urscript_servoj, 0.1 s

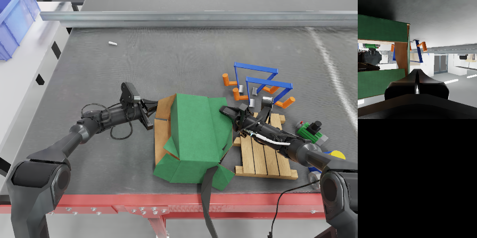R joints -10 98 -45 -64 -59 115, 426 -198 146, 73 66 -16, 0 24 97, 3. L joints -11 128 -90 82 -53 -59, 502 13 116, 38 -90 -23, 92 39 -1, 0. Camera 0 -9 746, 57 -5 -82, -10 -99 -1
servoj([-0.1707, 1.7188, -0.7898, -1.1155, -1.0218, 2.0135]) # right
rq_move(246) # right
servoj([-0.1926, 2.2375, -1.5747, 1.4279, -0.9295, -1.0256]) # left
rq_move(255) # left

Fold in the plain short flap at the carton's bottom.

rq_move(255) # right
servoj([-0.2519, 2.1087, -1.3956, 1.3021, -0.9010, -0.8905]) # left
